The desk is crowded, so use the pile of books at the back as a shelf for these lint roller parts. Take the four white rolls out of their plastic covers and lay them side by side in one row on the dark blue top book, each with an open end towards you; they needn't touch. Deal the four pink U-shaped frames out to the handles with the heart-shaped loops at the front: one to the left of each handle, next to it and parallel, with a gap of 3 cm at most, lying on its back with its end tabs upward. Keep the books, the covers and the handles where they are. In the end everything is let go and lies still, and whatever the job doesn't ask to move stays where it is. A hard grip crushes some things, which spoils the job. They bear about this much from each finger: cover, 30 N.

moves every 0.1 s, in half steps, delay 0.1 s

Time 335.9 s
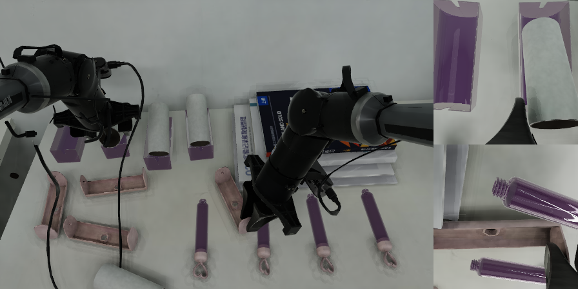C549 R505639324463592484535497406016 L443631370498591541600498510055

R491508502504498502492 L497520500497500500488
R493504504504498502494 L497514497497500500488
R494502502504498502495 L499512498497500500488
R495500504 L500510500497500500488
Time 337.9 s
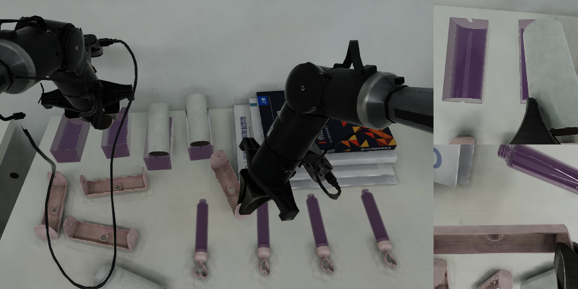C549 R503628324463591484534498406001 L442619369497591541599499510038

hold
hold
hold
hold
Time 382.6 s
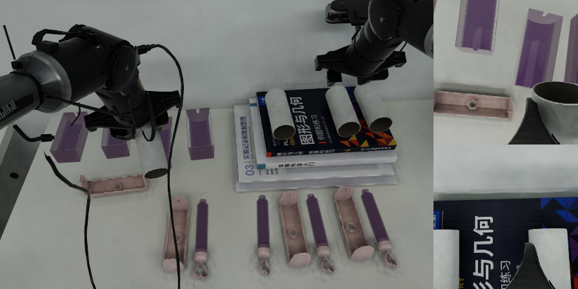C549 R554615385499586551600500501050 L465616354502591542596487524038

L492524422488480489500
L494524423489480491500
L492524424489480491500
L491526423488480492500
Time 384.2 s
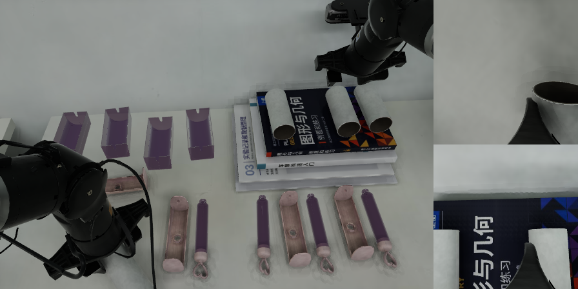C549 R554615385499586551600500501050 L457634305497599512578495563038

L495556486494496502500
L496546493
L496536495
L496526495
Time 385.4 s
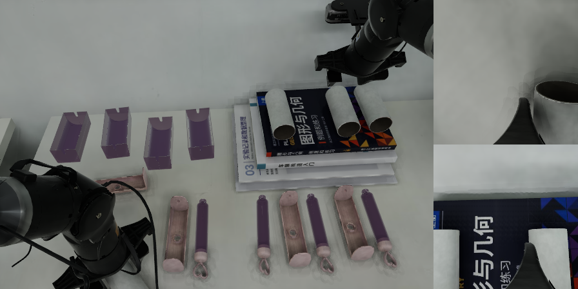C549 R554615385499586551600500501050 L457642303497600509576496565050

L496438498
L497430497
L498428494
L498450494
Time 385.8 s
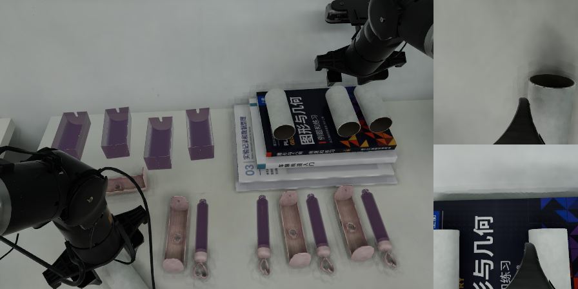C549 R554615385499586551600500501050 L456633304496599510576497565050

L499474493
L500490494
L500494497
L500494497
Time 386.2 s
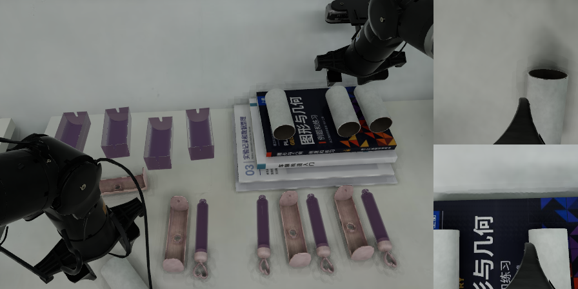C549 R554615385499586551600500501050 L456629303495599510576497565050

L500494497
L502494499
hold
hold
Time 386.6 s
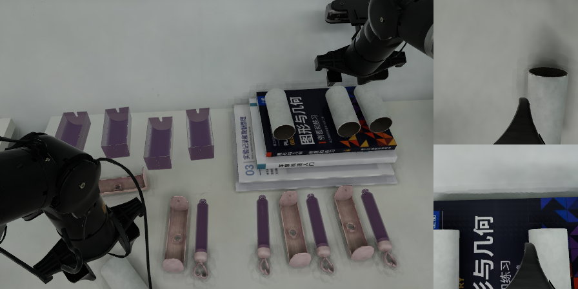C549 R554615385499586551600500501050 L456629303496599509576497565050

hold
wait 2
R475500490500494500500 L503496516499488498500
R449498481501490502500 L505492533497478497500
R427496471500488503509 L505492551496466493500
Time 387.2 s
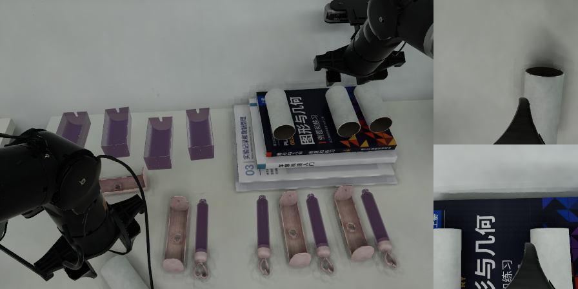C549 R553615384498586551600500502050 L457628304496599509575497566050

R417498469501488504509 L503496561495456491500
R418498468501488504505 L500500567494450490500
R421498465501488504500 L497502569492450488500
R423498464500488506500 L493504568492450488500
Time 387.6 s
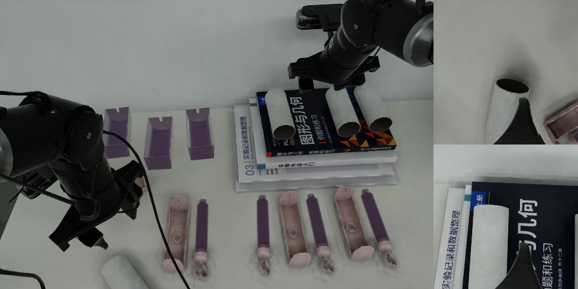C549 R539614378493586550599502510058 L458626315500600508558494581050

R424496463500488506500 L490504567492450488500
R426498461500488506500 L486506569492450488500
R426498458500488506500 L483506571492448488500
R428500454500488506500 L478508569491450487500
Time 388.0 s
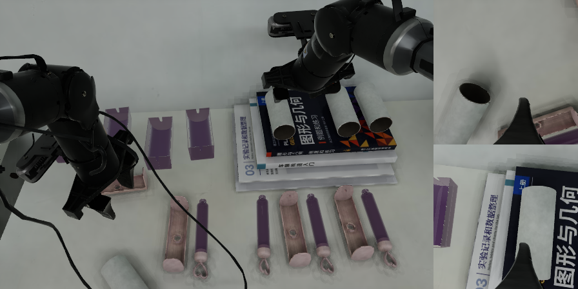C549 R527613371488586549598504518058 L457625328505600506533493594050

R429500453500488506500 L476510569491450487500
R429502453500486506500 L475512562491454487500
R431504452498486504500 L475512556492458488500
R431506449498488504500 L476512545494464490500
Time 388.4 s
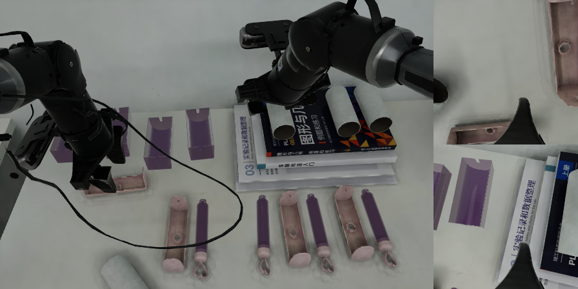C549 R515612363482587547597507525058 L454625341511599505507494600050

R434508446498488504500 L478512538492468491500
R436510445497488505500 L483512529493476492500
R437512443495488504500 L486512520495480494500
R439512442497488503500 L491510511495488497500
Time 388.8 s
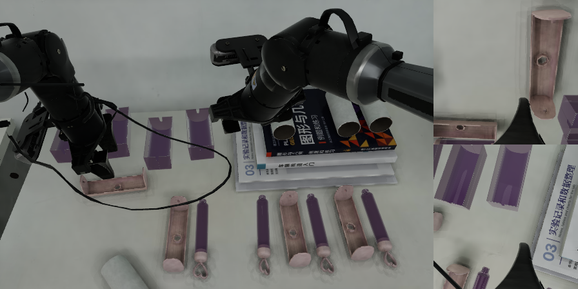C549 R504613354477587543594509533058 L451626348515599506491496600050

R439512439497488503500 L495508504496492498500
R440512438497488503500 L497508500
R443512438495488504500 L499508498
R446514436495486504500 L499508498
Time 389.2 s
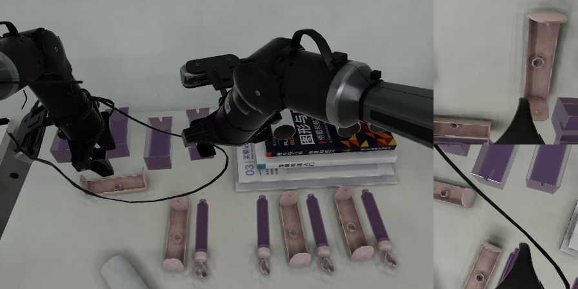C549 R494614343473588539591511539058 L451626349516599505488496599050

R448514434495486504500 L499510498
R449516433496488501500 L499508498
R451518432496488501500 L497506500
R455522430496488501500
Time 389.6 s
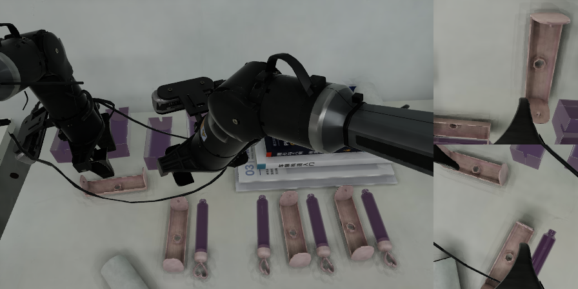C549 R486616332469589534588513546058 L450627349516599504487498599050

R458524431494488500500
R458526431494488500500
R458526428494488500500
R462530427494488500500
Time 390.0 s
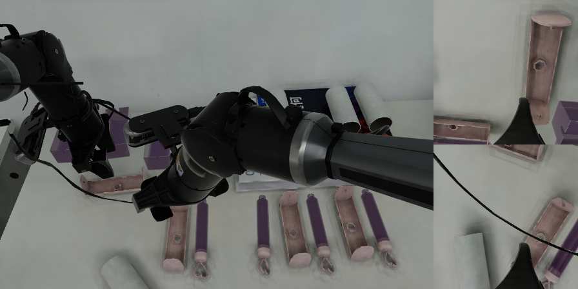C549 R479618320467590529584514552058 L450627349516599504487498599050

R464532425493488498500
R468530427493488498500
R472528432493488498500
R481528448496492498500
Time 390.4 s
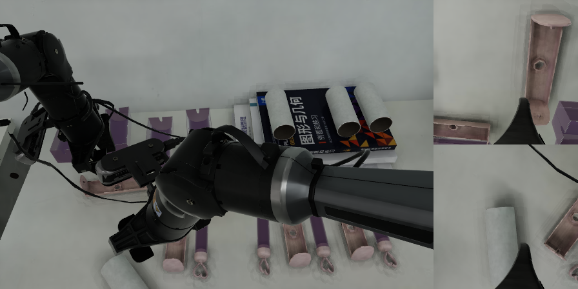C549 R473621307466591524580515558058 L450627349516599504487498599050

R486526457496494498500
R488524465496494498500
R489522470496496498500
R492522473499496498500
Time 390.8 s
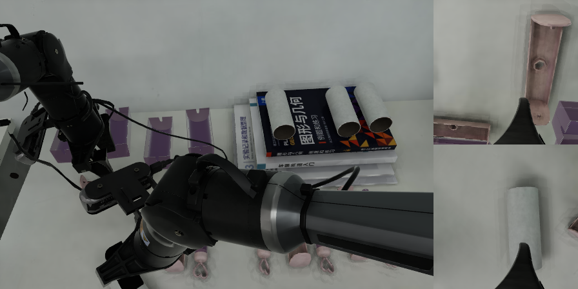C549 R470623300465591520578516561058 L450627349516599504487498599050

R494522478
R497522481497498497500
R497520484
R497520484499498498500
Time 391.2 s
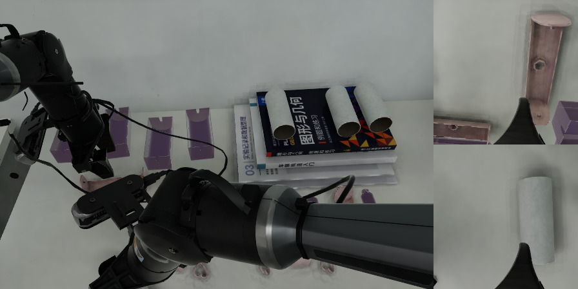C549 R469624296465592519577517562058 L450627349516599504487498599050

R498522483497496497500
R498520486
R501518492
R502518496
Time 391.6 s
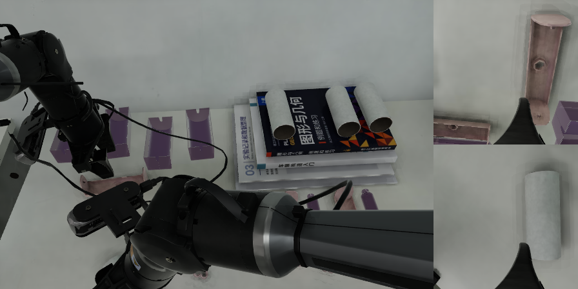C549 R468624294464592518576517563058 L450627349516599504487498599050

R502518499
R502518499
R502518499
R502514499
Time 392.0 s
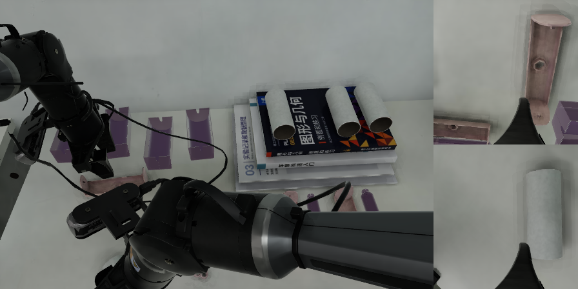C549 R468625294465592518576517563058 L450627349516599504487498599050

R502508499
hold
hold
hold
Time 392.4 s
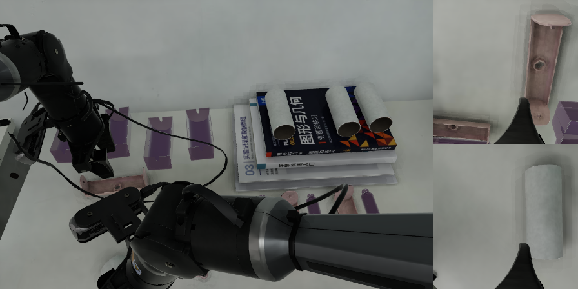C549 R469627293466592517576516563058 L450627349516599504487498599050

hold
R490516506 L500522503501502510500
R482534513501500502500 L501546507502502520500
R475550517 L500568506501502526500
R472556519 L500578503501502528500
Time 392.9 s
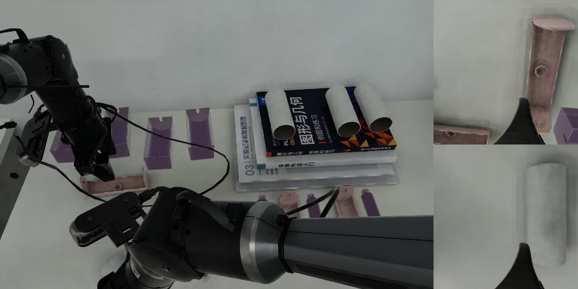C549 R467631294466593517576516564058 L450631349511599503487498599050

R473550518 L498574501501502523500
R475544517 L497566503502502517500
R481530514501500504494 L497550503502502511494
R485520513501502504494 L498538501502502509494
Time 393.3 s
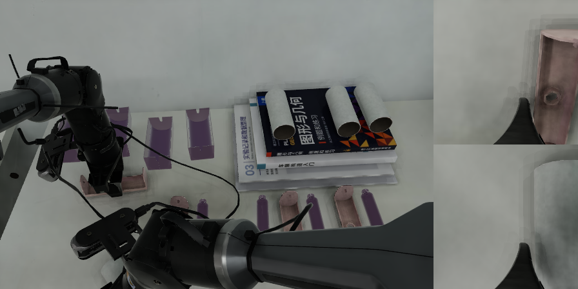C549 R464641295466593517575516564057 L450643349501600503487497599049

R488506511503502503488 L500522500502502506488
R491498511503502503488 L500510500501504504488
R494494508500502503488 L500506500501502504488
R497494508500502503488 L499506498500502503488
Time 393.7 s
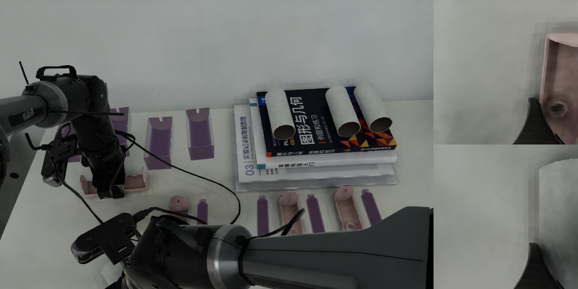C549 R463644295466592517575516564042 L450646349499600503487497599033

R497494505501502502488 L499506498500502503488
R498496504501502502488 L499506498498502501494
R500486503501502502488 L497492497498500501494
R503476503500502500494 L497480497497500500494
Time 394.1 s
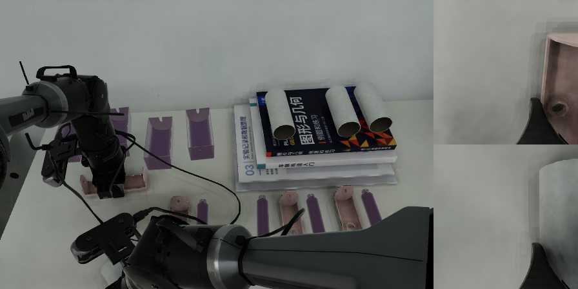C549 R463643295465592517575516564039 L450646349499600503487497599032

R504458502500502500494 L499460496497500500504
R506442500500502500494 L499442498
R503426500500504503504 L499424498
R503418500 L499414498
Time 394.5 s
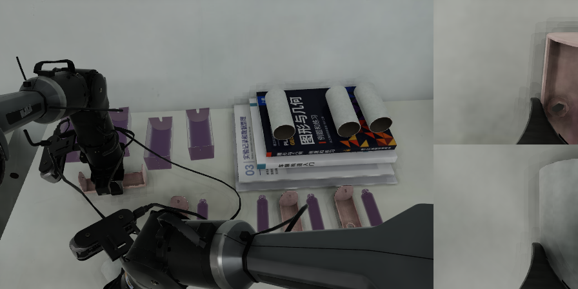C549 R464640295466593517575516564039 L450642349499600502487498599032

R502438499 L497434497
R502460499 L497458497
R502478499 L497476497
R500484500 L497482497
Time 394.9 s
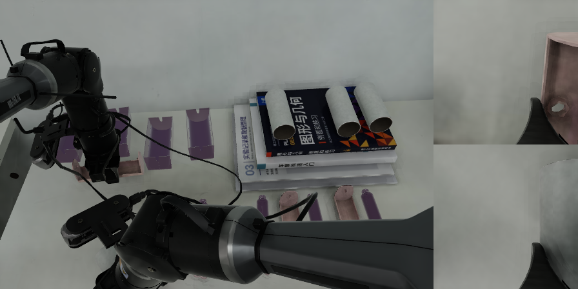C549 R464633295465592517575517564039 L450635349499600502487498599032

R501484502 L499482498
R501484502 L499482498
R498486501 L499484498
R498488501 L500490500
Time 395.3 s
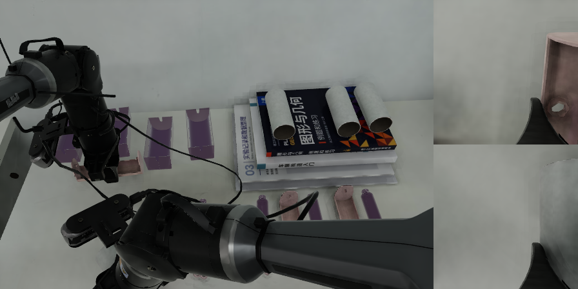C549 R464632295466592517576517563039 L450633349499600502487498599032

R498494501 L500494500
hold
hold
hold
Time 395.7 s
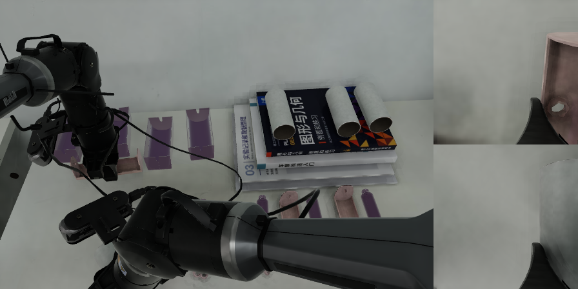C549 R464630295465592517576517563039 L450632348499600502487498599032

hold
R511484522503504500500
R523466544505508503500
R525462547505508503500
R532456560507510505500
R535456565508510503500
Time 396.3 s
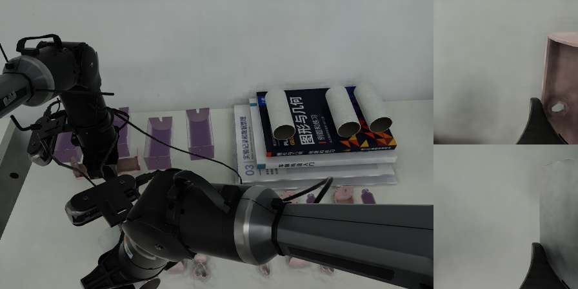C549 R466626299464591520578518560039 L450632348499600502487498599032

R532464555508508503500
R534468560510508502500
R538472565508510501500
R545478572509512498500
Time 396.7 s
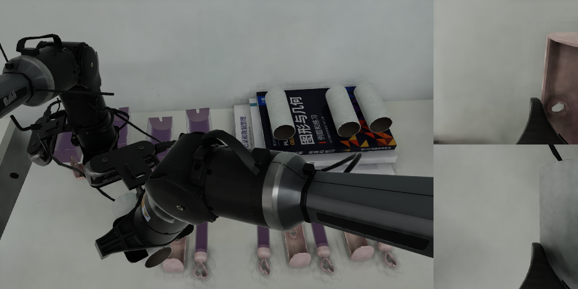C549 R470619308463589525581519556039 L450632348499600502487498599032

R547480578509514498500
R550486578507514496500
R552490580507514496500
R555494577506512495500
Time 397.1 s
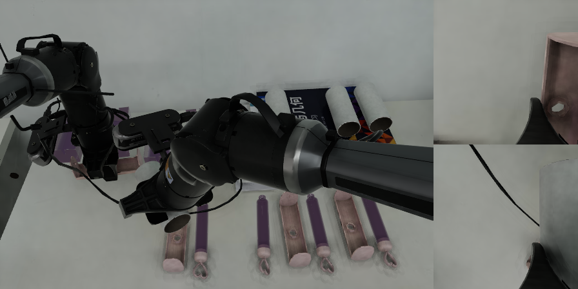C549 R477616320465589530585517549039 L450632348499600502487498599032

R556498576506512495500
R558500575505512493500 L517496498503512500500
R559502573505514493500 L534492497503524500500
R562504571505514493500 L549490495504538502500
